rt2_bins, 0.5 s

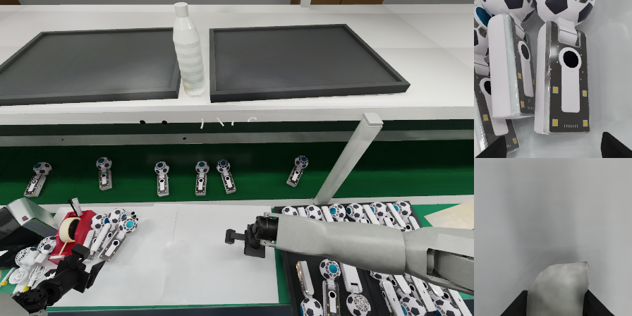R 400 14 40, 3 21 -98, 100 -9 1, 35. L 345 551 75, 69 -9 -72, -34 -92 -21, 62. Base. Camera 160 59 862, 63 0 -78, 0 -100 0

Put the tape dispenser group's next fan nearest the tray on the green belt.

0 128 128 128 128 128 128 166 152 106 118 187 114 132 89 128 128 128
